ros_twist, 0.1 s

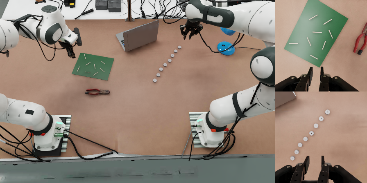R 491 -375 307, -2 -1 -100, 2 -100 1, 31. L 438 378 201, -2 1 -100, -96 -28 2, 21. Camera -222 -25 1076, 40 -3 -91, -3 -100 2

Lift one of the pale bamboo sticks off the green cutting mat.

right_twist: {linear: {x: -0.051, y: 0.091, z: -0.097}, angular: {x: -0.01, y: -0.02, z: -0.02}}
right_gripper: {position: 0.032}
left_twist: {linear: {x: -0.026, y: -0.052, z: -0.199}, angular: {x: -0.02, y: -0.03, z: -0.64}}
left_gripper: {position: 0.021}
